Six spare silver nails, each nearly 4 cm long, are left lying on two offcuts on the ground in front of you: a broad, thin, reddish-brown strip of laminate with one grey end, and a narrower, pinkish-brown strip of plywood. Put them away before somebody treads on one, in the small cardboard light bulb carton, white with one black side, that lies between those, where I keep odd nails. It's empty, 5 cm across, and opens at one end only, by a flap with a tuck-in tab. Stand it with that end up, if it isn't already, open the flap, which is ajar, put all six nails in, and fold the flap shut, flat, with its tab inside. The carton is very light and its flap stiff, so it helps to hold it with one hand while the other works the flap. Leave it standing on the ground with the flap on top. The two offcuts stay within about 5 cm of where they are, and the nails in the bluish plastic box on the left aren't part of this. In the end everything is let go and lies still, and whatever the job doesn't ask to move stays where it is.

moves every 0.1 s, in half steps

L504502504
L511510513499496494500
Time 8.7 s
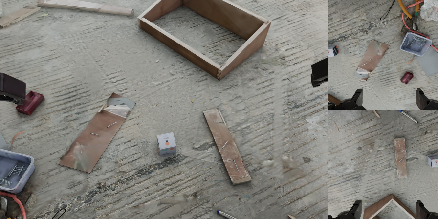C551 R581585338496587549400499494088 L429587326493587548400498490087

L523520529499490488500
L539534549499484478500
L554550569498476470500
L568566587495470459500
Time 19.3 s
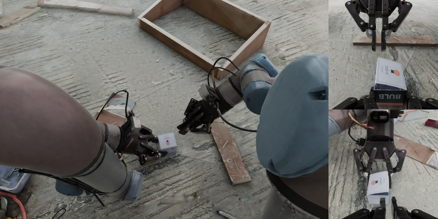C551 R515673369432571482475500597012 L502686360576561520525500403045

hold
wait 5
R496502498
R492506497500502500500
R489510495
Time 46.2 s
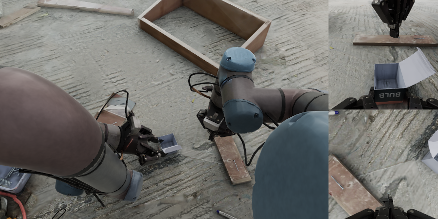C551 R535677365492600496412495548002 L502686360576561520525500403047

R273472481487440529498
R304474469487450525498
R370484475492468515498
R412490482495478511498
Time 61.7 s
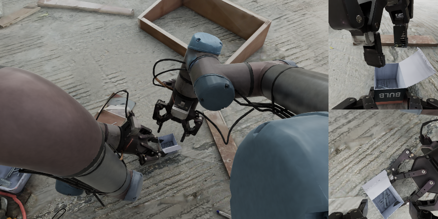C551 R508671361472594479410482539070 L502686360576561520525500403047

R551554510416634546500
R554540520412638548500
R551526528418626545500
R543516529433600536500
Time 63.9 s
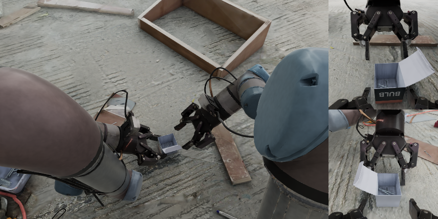C551 R514680364430567477469501595070 L501685360576561520525500403064

R467532488500500502494 L471476493
R467530488500500502494 L467474492
R475524491500500502494 L473478493
R479520493 L475478493
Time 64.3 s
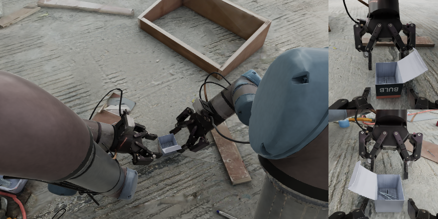C551 R510683363429567477469500595065 L498683359576561520525500403064

R481516494 L475478493
R483514494 L477480493
R487512494500500500492 L477480493497498510491
R490508497500500500492 L478480495492496517491
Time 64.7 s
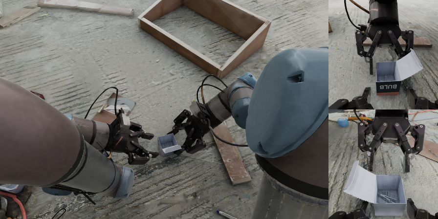C551 R508685362429567477469500595064 L495680358576562519525500403064

R492506497500500500492 L480482496491494523491
R494504497 L482484496489492525490
R496504498 L486488496492494519500
R496502500500500500491 L488488497492492519460
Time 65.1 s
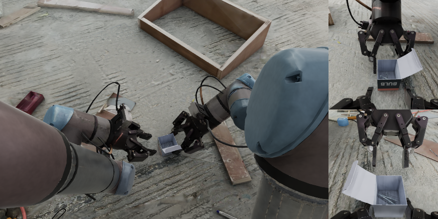C551 R507686362430567477469500595056 L493678358569570519528498404055

R498502500500500500491 L490488497492494519460
R498500500500500500491 L492488497492494519460
L492488497492494519490
L492486497494494517474
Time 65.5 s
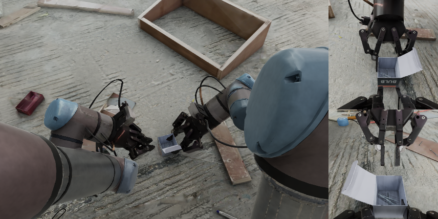C551 R507686362430567477469500595046 L491677357563576518530497405018

L494486499494494517490
L494488499494494515500
L496488500494496513500
L496490500495496511500
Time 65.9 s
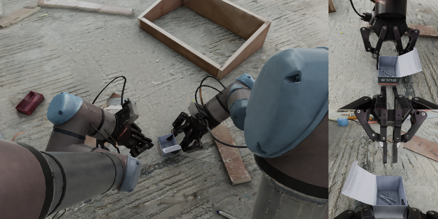C551 R507686362430567477469500595046 L491676357557580517533497406012

L496490500495496511500
L496490500497496512500
L498490502497496512500
L498490502497496512500
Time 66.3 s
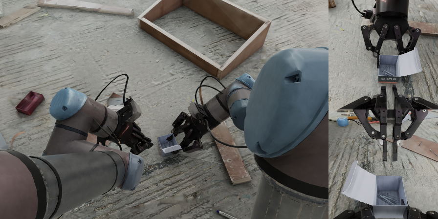C551 R507686362429567477469500595046 L490675357553583516534497406012

L498490502497496512500
L498490500495496511500
L498490500495496511500
L498490500495496511500
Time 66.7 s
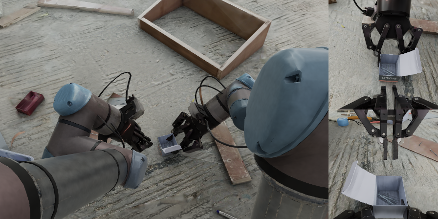C551 R507686362429567477469500595046 L490674357549586515536496407012

L498492500497496510500
L498492502497498508500
L500494502
L500496502
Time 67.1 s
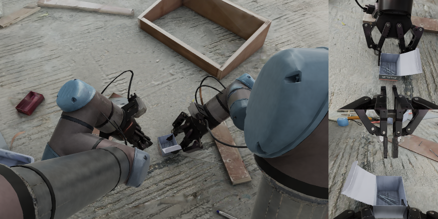C551 R507686362429567477469500595046 L490674357546588515537496407012

hold
hold
hold
hold
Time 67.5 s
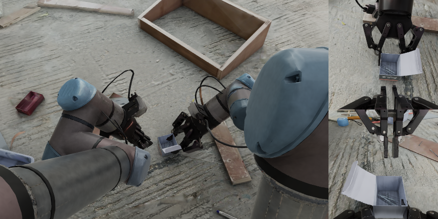C551 R507686362429567477469500595046 L490673357545588515537496407012

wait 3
L493506509500498502500
L472518535495494511500
L437534569489488527500
L399550601483482542500
L363560623478478554500
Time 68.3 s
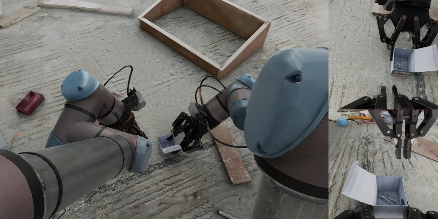C551 R507686362430567477469500595046 L486675362539591514540497409012

L338560630475478561500
L326554623472480563500
L337542604473482559500
L366530577478488546500
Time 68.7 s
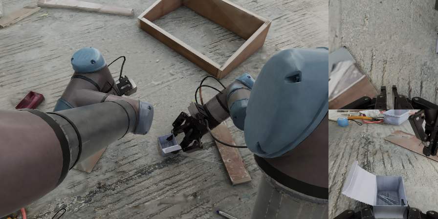C551 R507686362430567477469500595046 L467682378514599506549499413012

L408518550484492532500
L444510528490496519500
L470506513495498509500
L485504504
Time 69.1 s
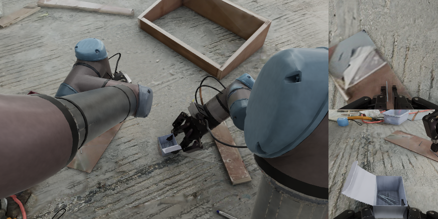C551 R507686362430567477469500595046 L456684384501600500552500415012

L492504501
L496504500
L498504500
hold
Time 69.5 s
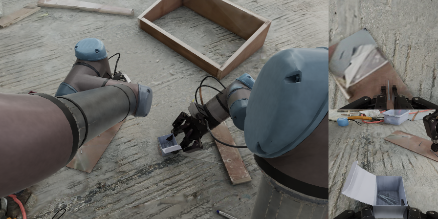C551 R507686362430567477469500595046 L455684384500600500552500415012

hold
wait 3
L500502500500496500500
L502506500500494500500
L502508500500490500500
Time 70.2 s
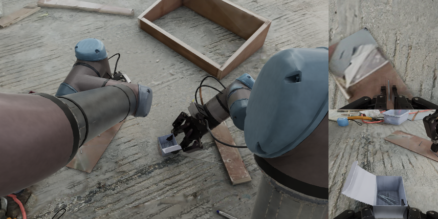C551 R507686362430567477469500595046 L455685384500600500553500415012

L502510498500490500500
L502512498500490500500
L502510498500490500500
L502510498500490500500
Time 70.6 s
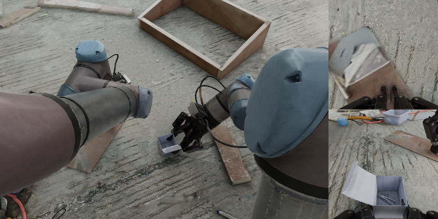C551 R507686362430567477469500595046 L455686384500600500557500418012

L502510498500492500500
L502508498498494500500
L500508498
L500508498
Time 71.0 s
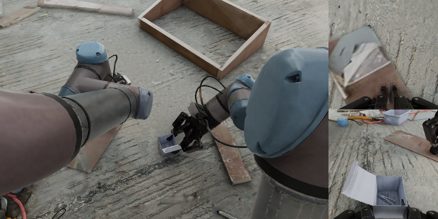C551 R507686362430567477469500595046 L456687384500600500559500420012

L500506500
L500506500
L500504500
L500504500
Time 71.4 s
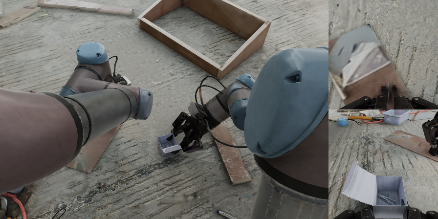C551 R507686362430567477469500595046 L456688384500600499560499420012

L500504500
L500506500
L500506500
L500508500
L500508498
L500508498
L500508498
L500508498
L500508498
L500508498
L500508498
L500508498
L500508498
L500508498
L500508498
L500508498
L500508498
L500508498
L500502498
L500496498
L500496498
L500498498
L500498498
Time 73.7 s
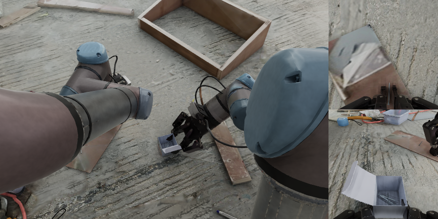C551 R507686362430567477469500595046 L456688384500600499560499420012

hold
L500498498500500500488
L500498498500500500488
L500498498500500500488
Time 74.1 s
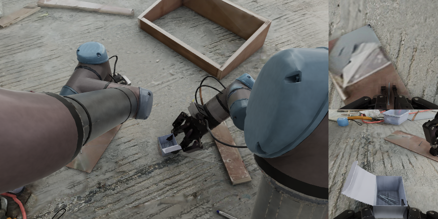C551 R507686362430567477469500595046 L456688384500600499560499420007

hold
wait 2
L500488500
L500476500
L500466500
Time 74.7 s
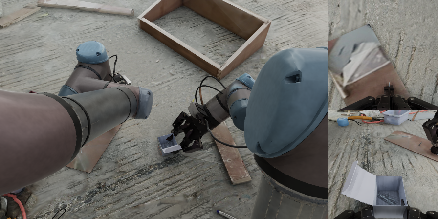C551 R507686362430567477469500595046 L456686384500600499560499420002

L500458502
L500466504
L500476504
L500486504
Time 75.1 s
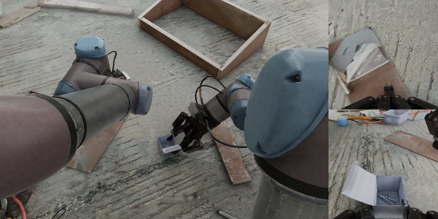C551 R507686362430567477469500595046 L456682384500600499560499420002

L500492502
L500496502
hold
hold
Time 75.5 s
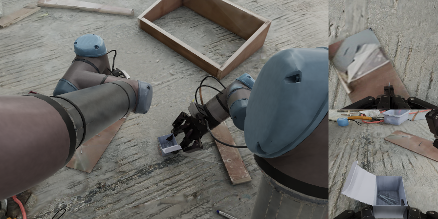C551 R507686362430567477469500595046 L456681384500600499560499420002

hold
L567490482503518492498
L706466428505556474498
L704468427505554474498
L802448362507584461498
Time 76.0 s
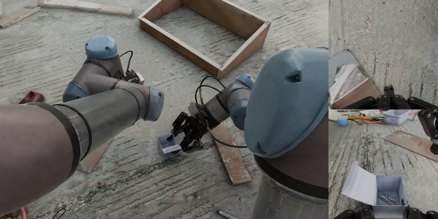C551 R507686362430567477469500595046 L472679379507600501547497412002

L735458383506568468498
L729458368506568468498
L657470402505548478498
L601482431502532486498
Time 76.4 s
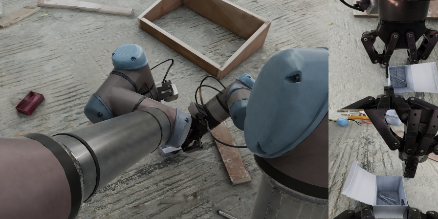C551 R507686362430567477469500595046 L497674366519598499523495403002

L555490458501518492498
L527496477500510496498
L514500488
L507502493
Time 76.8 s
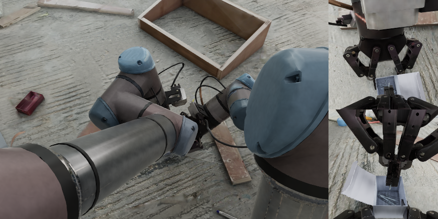C551 R507686362430567477469500595046 L504672361522597498515495401002

L502502496
hold
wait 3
L500512502
L500524502
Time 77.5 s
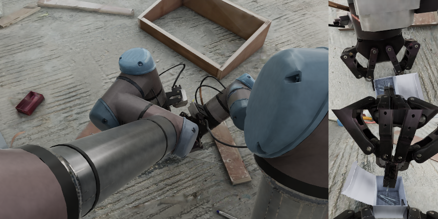C551 R507686362430567477469500595046 L505673361523597498514495401002

L500536500
L500542500
L502544498
L502542498
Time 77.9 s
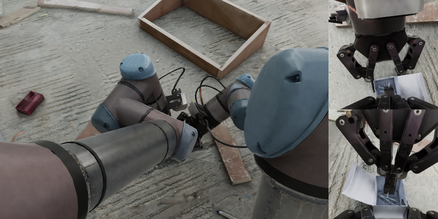C551 R507686362430567477469500595046 L505677361523597499514495401002

L502538498
L502528498500500500514
L502518500500500500505
L500512500500500500506
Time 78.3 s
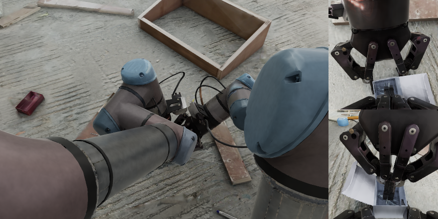C551 R507686362430567477469500595046 L505680361523597499514495401008

L500506500500500502506
L498494500500500502494
L496484500
L496472500498500500505
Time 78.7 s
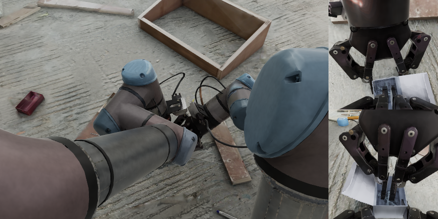C551 R507686362430567477469500595047 L505681361522598498514495401007

L498460502500500500505
L498454502500500500505
L500450502500500500505
L500458502
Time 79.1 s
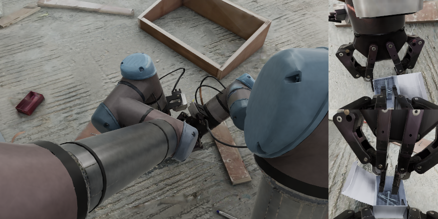C551 R507686362430567477469500595047 L505676361522598498514495401012

L500470502
L500480502
L500488502
L500492502
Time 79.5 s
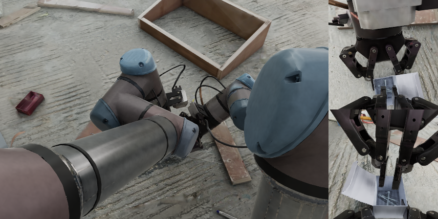C551 R507686362430567477469500595047 L505673361522598498514495401012

L500496502
hold
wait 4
L492502503
L466508514504506502500
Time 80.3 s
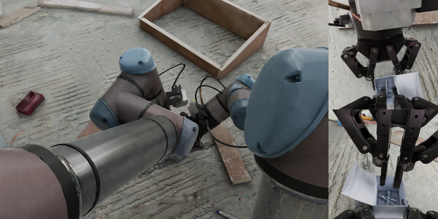C551 R507686362430567477469500595047 L504673361522598498514495401012

L428516530505512507500
L384526547509522513500
L338538557510530517500
L302544559510536521500
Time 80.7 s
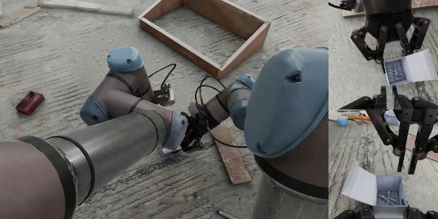C551 R507686362430567477469500595047 L492675366518598500506499400012

L274550556509542525500
L261550548507544527500
L262548536503544527500
L278544524499540524500
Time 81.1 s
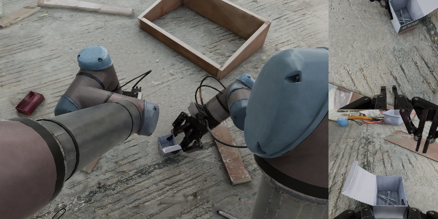C551 R507686362430567477469500595047 L468680372509600502491502400012

L307538512498534520500
L354528505496526514500
L403520501497518510500
L444512499497510506500
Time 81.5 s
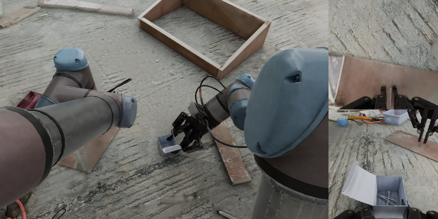C551 R507686362430567477469500595047 L445684374501600500477500403012

L472508499500506502500
L486506498
L494504497
L498504498
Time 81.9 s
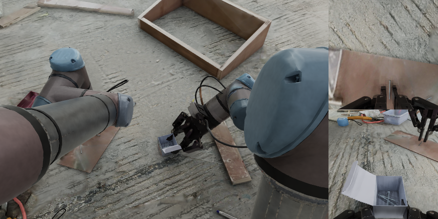C551 R507686362430567477469500595047 L443684374500600500475500403012

L498506498
L500504498
hold
hold
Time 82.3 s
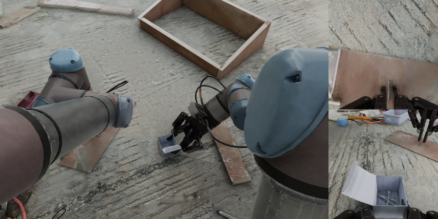C551 R507686362430567477469500595047 L442685374500600500475500403012

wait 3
L500506500
L498512500500502502500
L498516500
L498516500
L498514500
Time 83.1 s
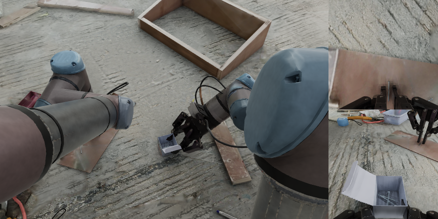C551 R507686362430567477469500595047 L442686374500600500474500403012

L500510500
L500506500
hold
hold
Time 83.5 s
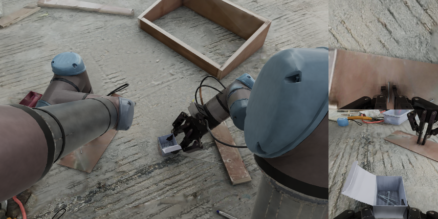C551 R507686362430567477469500595047 L442687374500600500474500403012

hold
hold
L500500500500502500488
L500500500500502500488
L500500500500500500488
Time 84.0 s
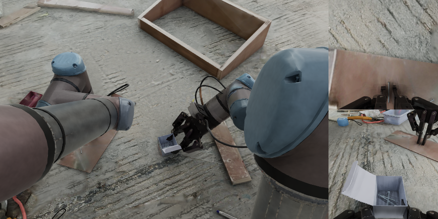C551 R507686362430567477469500595047 L442687374499600500474500404007

hold
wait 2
L500488500
L500476500
L500464500
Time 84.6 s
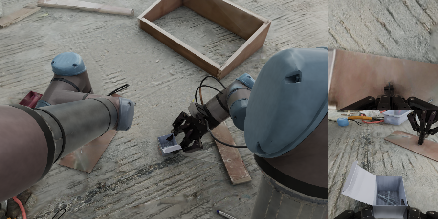C551 R507686362430567477469500595047 L442687373499600500474499403002

L500454502
L500460502
L500472502
L500482502
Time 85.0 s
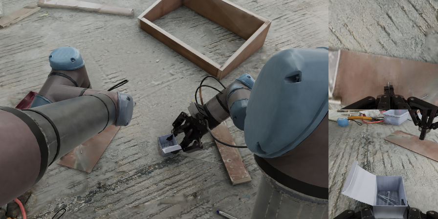C551 R507686362430567477469500595047 L442683373499600500474499403002

L500488502
L500492502
L500494502
L500494502
